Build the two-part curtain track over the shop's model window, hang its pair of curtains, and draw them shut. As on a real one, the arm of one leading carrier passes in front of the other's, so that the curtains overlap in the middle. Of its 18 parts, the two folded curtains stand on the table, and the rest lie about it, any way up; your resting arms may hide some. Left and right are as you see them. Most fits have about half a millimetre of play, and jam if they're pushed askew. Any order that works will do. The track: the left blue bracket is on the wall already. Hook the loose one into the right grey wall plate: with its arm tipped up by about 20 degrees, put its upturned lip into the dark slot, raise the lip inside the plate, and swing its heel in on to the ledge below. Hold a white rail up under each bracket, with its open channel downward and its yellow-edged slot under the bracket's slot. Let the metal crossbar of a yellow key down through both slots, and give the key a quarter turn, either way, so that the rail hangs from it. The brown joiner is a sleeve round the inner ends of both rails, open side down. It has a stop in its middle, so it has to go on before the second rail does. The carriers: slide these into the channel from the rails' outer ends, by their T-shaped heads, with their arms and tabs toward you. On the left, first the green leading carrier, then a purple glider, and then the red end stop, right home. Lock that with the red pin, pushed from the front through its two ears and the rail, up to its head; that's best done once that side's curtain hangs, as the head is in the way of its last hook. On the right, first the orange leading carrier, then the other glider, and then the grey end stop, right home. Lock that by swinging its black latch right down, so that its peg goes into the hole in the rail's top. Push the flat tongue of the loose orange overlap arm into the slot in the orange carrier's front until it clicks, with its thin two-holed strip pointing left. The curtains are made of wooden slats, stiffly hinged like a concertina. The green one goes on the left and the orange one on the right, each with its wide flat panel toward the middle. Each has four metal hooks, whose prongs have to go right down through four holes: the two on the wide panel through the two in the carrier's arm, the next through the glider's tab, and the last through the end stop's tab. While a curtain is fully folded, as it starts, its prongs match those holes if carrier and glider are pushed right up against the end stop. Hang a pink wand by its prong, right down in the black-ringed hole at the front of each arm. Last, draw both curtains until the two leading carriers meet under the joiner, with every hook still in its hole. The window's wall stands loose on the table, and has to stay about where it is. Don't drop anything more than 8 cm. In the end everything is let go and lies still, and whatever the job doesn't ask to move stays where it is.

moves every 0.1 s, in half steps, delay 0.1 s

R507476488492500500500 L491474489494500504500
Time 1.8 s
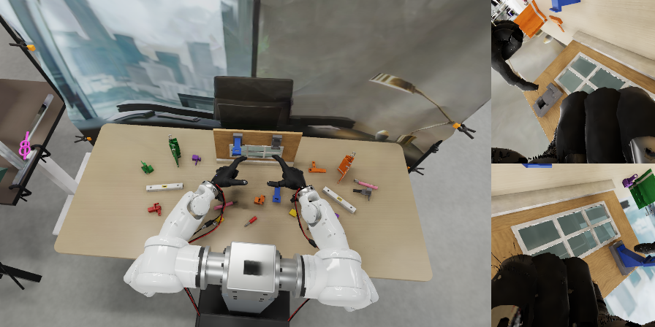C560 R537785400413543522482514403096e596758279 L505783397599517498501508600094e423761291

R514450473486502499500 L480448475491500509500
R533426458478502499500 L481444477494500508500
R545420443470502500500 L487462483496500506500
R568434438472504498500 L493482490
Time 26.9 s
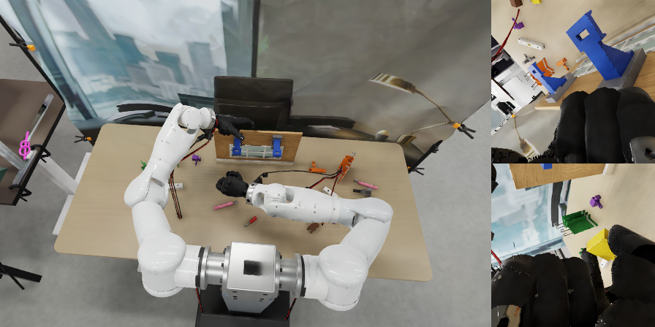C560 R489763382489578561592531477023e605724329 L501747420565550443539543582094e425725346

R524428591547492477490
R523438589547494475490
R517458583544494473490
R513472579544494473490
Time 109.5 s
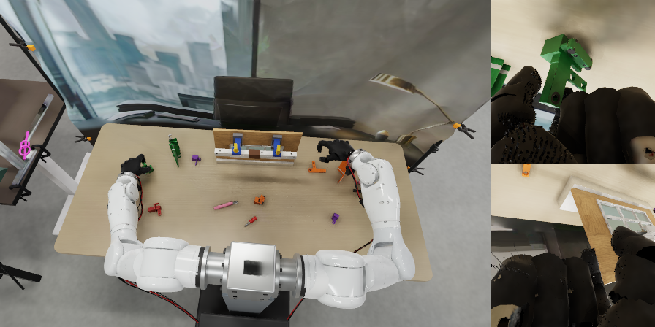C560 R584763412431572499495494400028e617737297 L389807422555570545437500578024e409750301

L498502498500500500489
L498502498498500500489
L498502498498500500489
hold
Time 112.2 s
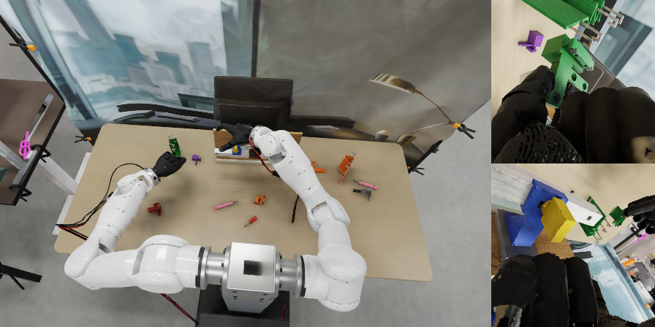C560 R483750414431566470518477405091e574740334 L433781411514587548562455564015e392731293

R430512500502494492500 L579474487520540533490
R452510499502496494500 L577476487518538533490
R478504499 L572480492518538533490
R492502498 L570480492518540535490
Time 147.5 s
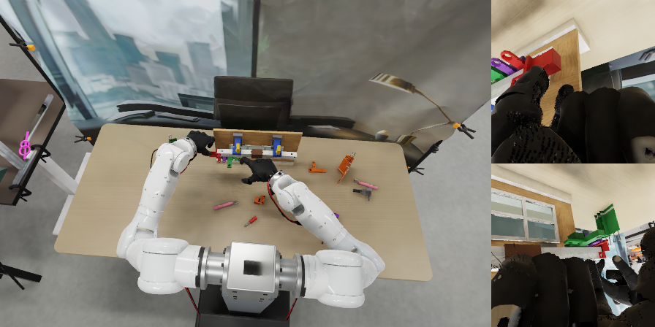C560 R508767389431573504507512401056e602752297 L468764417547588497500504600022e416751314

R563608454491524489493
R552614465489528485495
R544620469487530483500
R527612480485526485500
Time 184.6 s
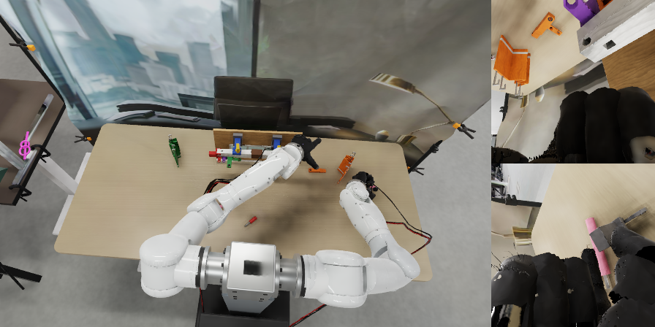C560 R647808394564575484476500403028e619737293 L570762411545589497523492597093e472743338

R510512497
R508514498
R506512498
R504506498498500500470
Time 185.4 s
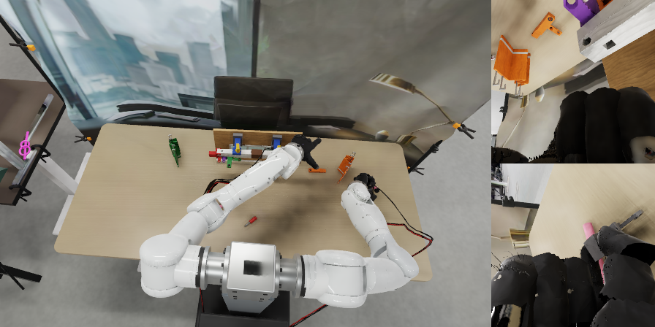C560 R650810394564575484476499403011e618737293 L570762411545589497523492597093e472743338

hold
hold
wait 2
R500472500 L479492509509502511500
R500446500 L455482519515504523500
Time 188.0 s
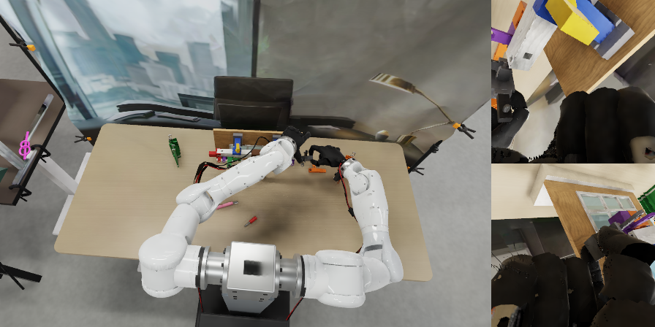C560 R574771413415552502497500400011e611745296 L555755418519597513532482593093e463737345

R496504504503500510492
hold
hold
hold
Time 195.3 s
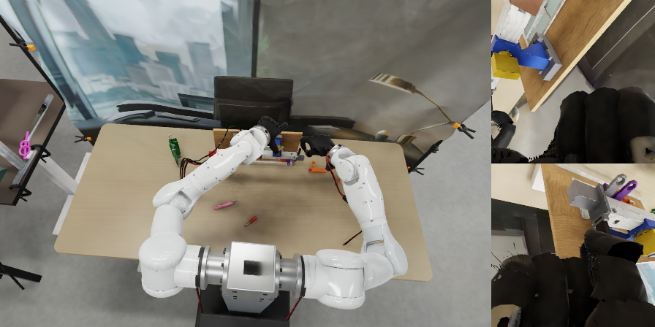C560 R563757414433574502497500400000e614740300 L530743420519597513532482593093e444737345

R484502499
R484500499
R484498499
R486496501
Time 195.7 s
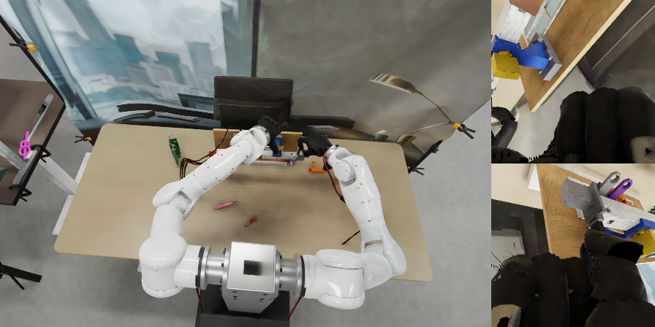C560 R561757414433574503496500400000e613741300 L530743420519597513532482593093e444737345

R486496501
R484496501
R484498499
R484500499
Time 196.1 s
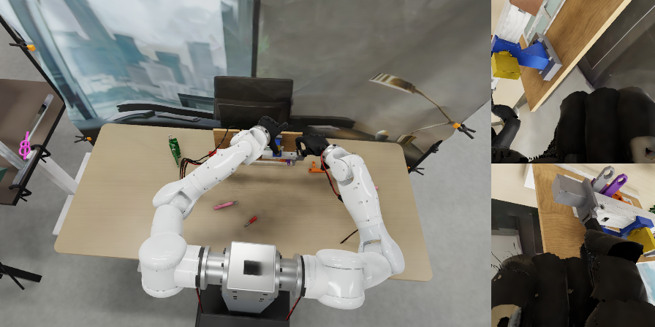C560 R558757414433574503496500400000e612741301 L530743420519597513532482593093e444737345

R484502499
R486502499
R486502501
R484504501
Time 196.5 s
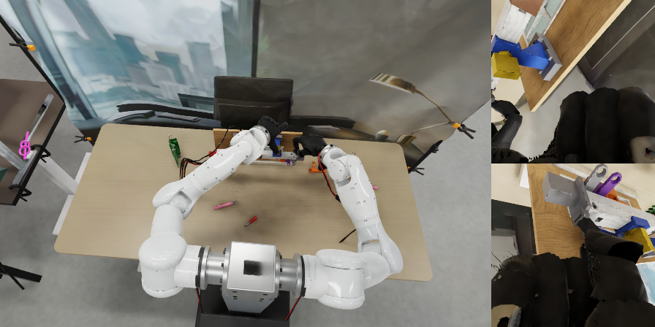C560 R556757414433575502496500400000e612742302 L530743420519597513532482593093e444737345

R486504499
R486506499
R488508501
R488508499
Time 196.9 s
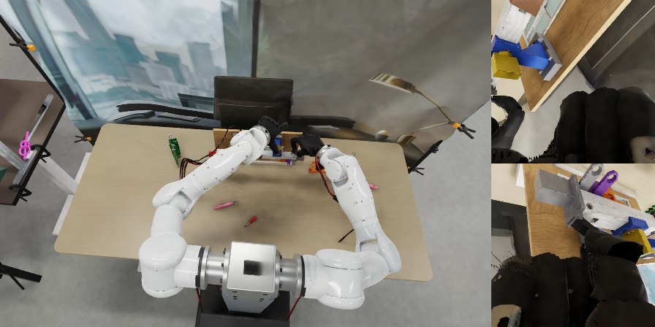C560 R553758414433575503496500400000e611743302 L530743420519597513532482593093e444737345

R490508499
R492510500
R492510500
R496508498
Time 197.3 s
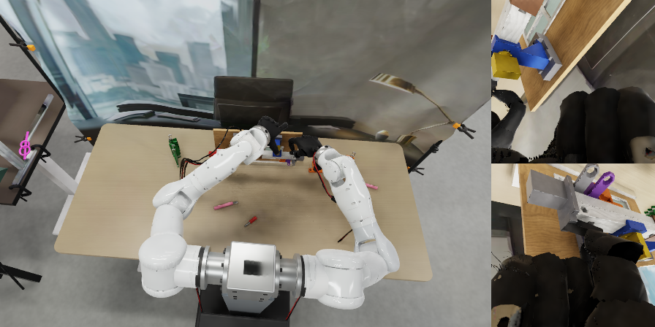C560 R552759414433574503497501400000e610744302 L530743420519597513532482593093e444737345

R496506498
R496508498
R496506500
R496508500
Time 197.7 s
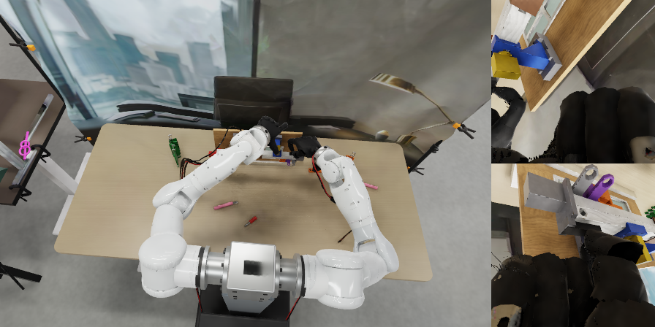C560 R551760414433574503497501400000e610744302 L530743420519597513532482593093e444737345

R498506498
R500500500
hold
hold
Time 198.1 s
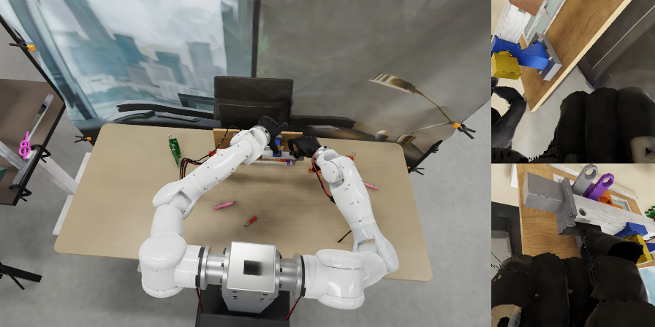C560 R551760414433574503497501400000e609744302 L530743420519597513532482593093e444737345

hold
R512482497
R524460497
R522464501
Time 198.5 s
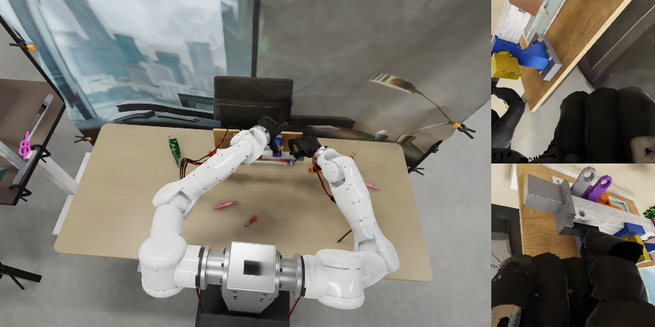C560 R552759414433574501497499400000e610743302 L530743420519597513532482593093e444737345

R510482503
hold
hold
R528506494504498492500
R553514487503496484500
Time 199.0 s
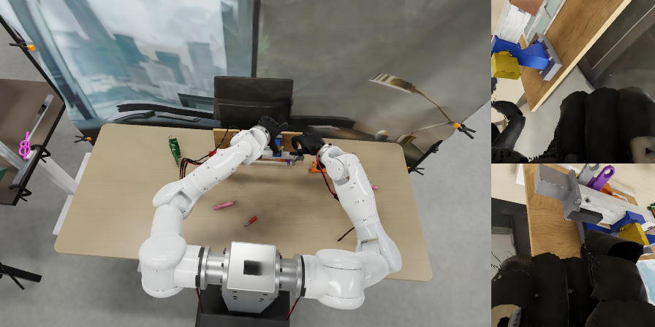C560 R555756414434575502497501400000e612742302 L530743420519597513532482593093e444737345

R585530485502496474514
R603540484502496466507
R608554489502496462508
R602560496504494460505
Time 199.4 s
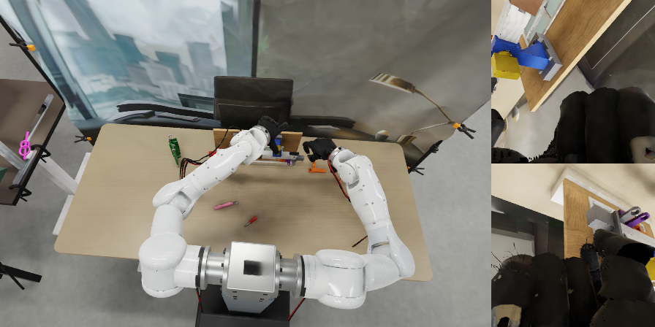C560 R571762411450587502502503400006e618737298 L530743420519597513532482593093e444737345

R586576503501492458512
R577586507501492456511
R553596519503492456516
R536604528503492456512
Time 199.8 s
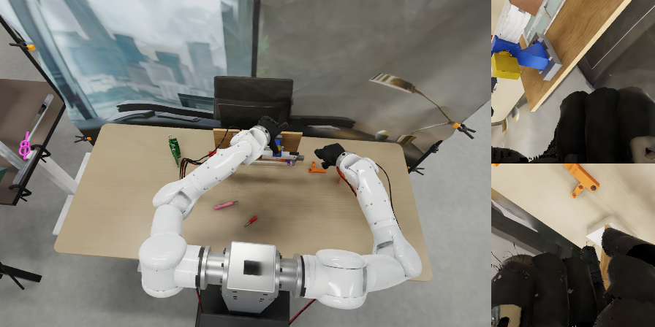C560 R591780413485599503509504400023e618735299 L530743420519597513532482593093e444737345

R498608534501490458512
R478606539502492460508
R458590539502492466500
R454576535500492472500
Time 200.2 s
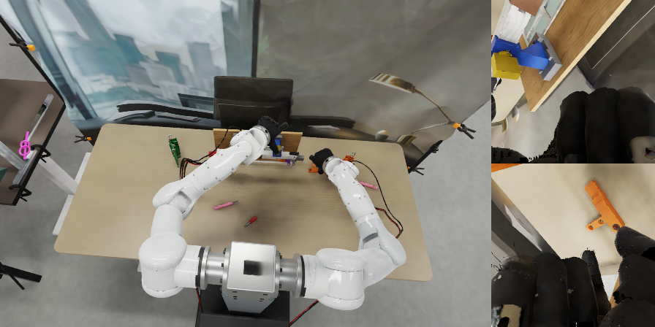C560 R590802420516599504516502401034e611740306 L530743420519597513532482593093e444737345

R460550527501494482500
R469534518501498490500
R487514509
R494504502
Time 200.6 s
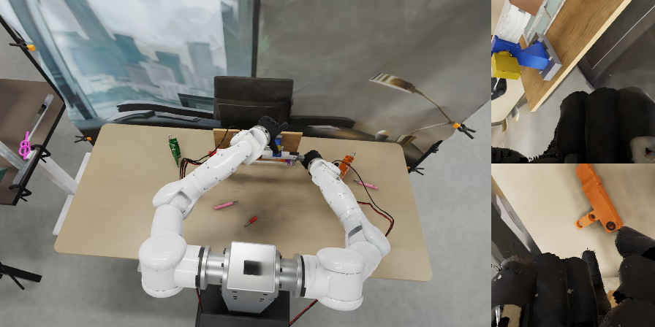C560 R584809424524597505518501402034e604743312 L530743420519597513532482593093e444737345

hold
hold
R506514504500500498496
R510528503
R508532502
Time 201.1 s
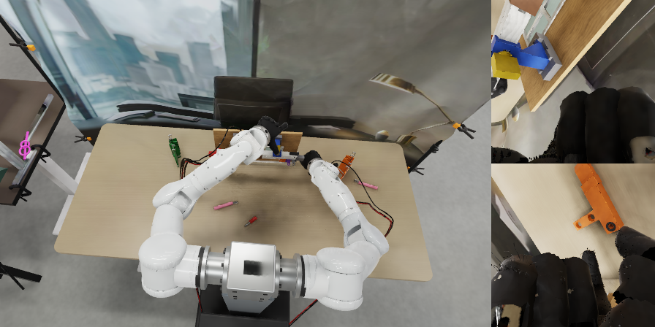C560 R585811424525597506518501402034e604744312 L530743420519597513532482593093e444737345

R506526500
R504514500
R502512500
R502514502
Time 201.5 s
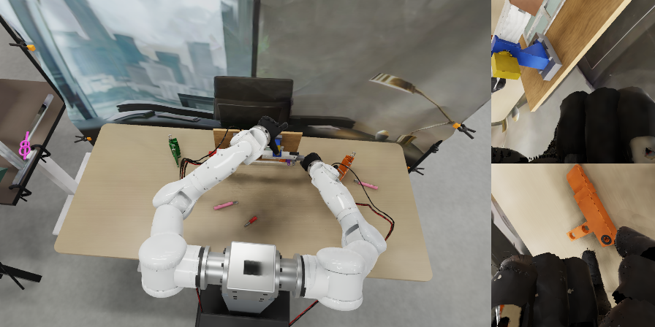C560 R586815424525597505518501402033e602744313 L530743420519597513532482593093e444737345

R500512500
R502510500
R500512502
R502510502
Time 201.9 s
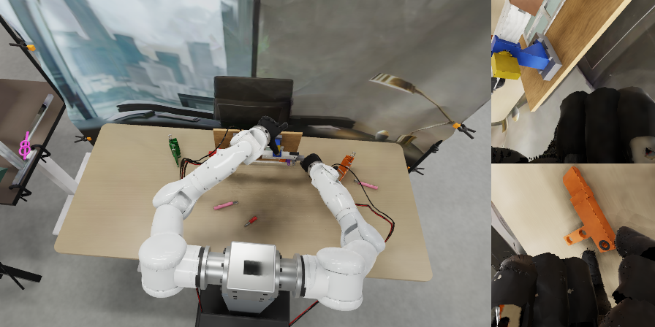C560 R587818424525597505518501402033e601745314 L530743420519597513532482593093e444737345

R498508500500502500491
R498506500500502500491
R498504500500500500474
R500502498500500500478
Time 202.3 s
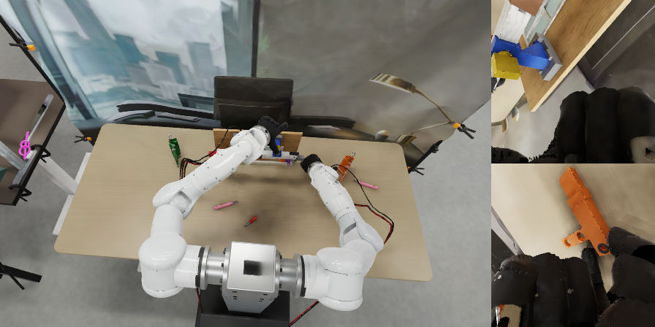C560 R587819425525597505517501401020e601745314 L530743420519597513532482593093e444737345

R498502498500500500487
R498502500500500500487
R500502500500500500487
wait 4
R500476500 L493512486505498490500
R500450500 L484524475511498481500
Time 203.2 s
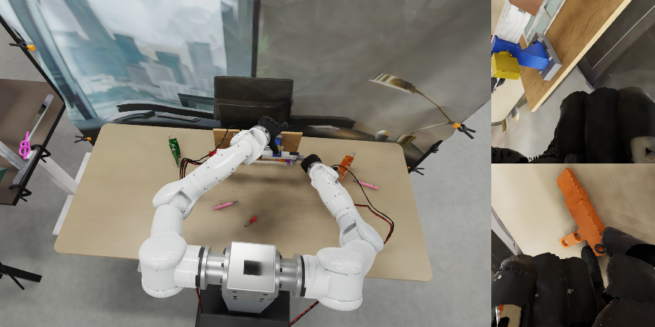C560 R587819424526597505517500401016e602745313 L530743419521597514531480593093e443738344

R498430472508488507490 L475548455514496471500
R496426442517476513490 L471554446518496463500
R493438410519466513490 L468564438518496463500
R480440401521460515490 L466564440518494463500
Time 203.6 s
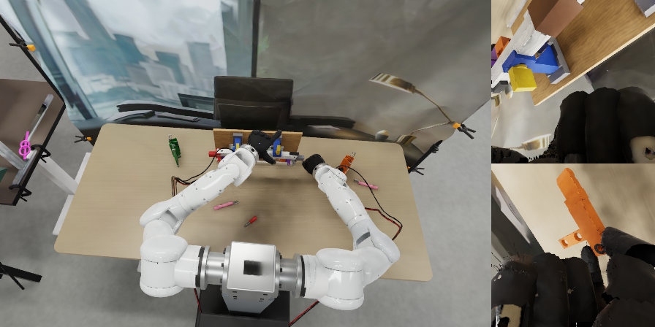C560 R585804415516597518532512406016e613739301 L525751410544585529521459589093e430750327

R468440402521458513490 L471558448514496467500
R460440406521458511490 L473552456510496473500
R447440415520456507490 L482534471507496482500
R443440419518456505490 L489526479503498488500
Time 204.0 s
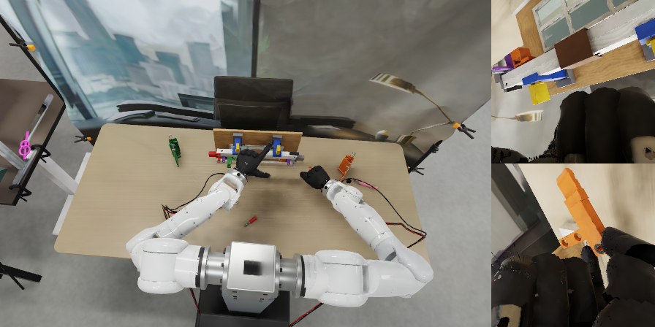C560 R577793398501594534554528421016e625729287 L521759402558572537510448585093e422756311

R432438430516454503490 L494512492502498494500
R428438438516454499490 L494508498
R421438451512452495490 L498502502
R419442459509450489490
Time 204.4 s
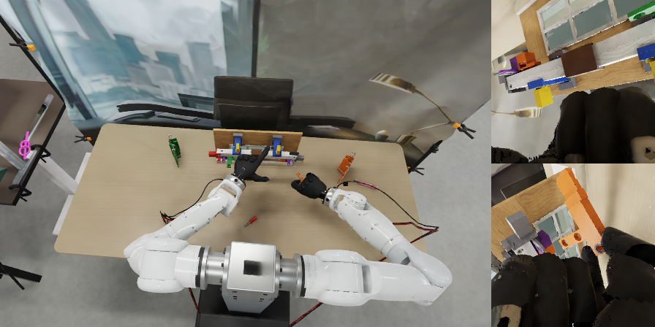C560 R563781384487590542576536446016e629720283 L520762400561570538507447585093e421757307

R423444481507450486490
R430452494503450484490
R443462518499454480490
R458474535497458476490
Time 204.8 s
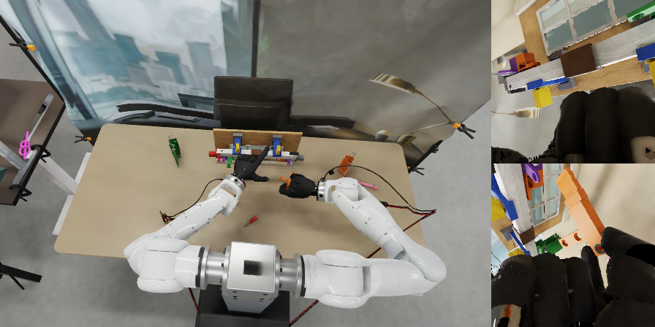C560 R547773379484592536596523483016e626723293 L519762401561570539507447585093e421757307

R477486549495464476490
R493496555493470476490
R503502548493482480490
R504500538495490486490
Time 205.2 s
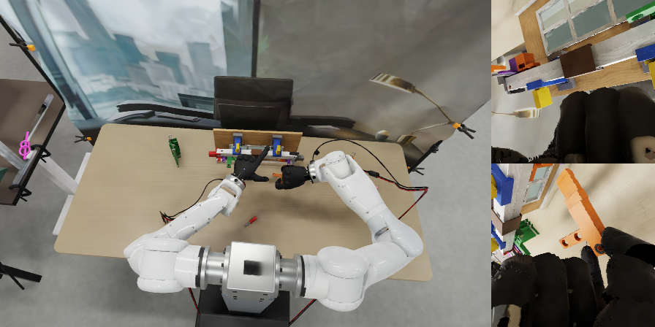C560 R545773386492596528600508502016e620726308 L519762401561570539507447585093e421757307

R505500518498496494490e494480528
R500496508e503484510
R504500502
hold
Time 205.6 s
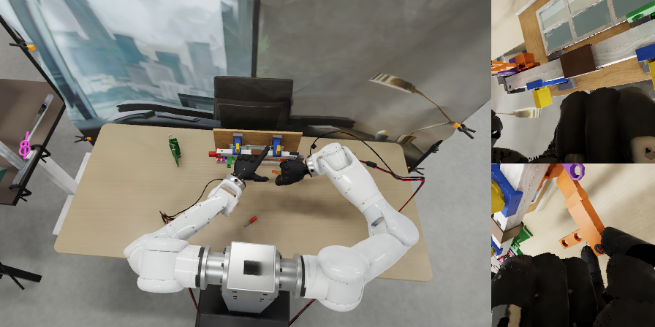C560 R545774389494596526600504505016e618723315 L519762401561570539507447585093e421757307

hold
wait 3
R500498506502490500490
R501498512502480498490
R499498514502488498490
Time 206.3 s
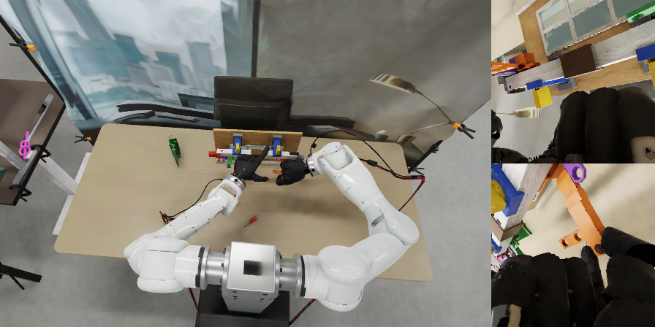C560 R546773390493596527599504510016e618723316 L519762401561570539507447585093e421757307

R499498512
R498500508
R498500506e499486510
R498500506e499484512
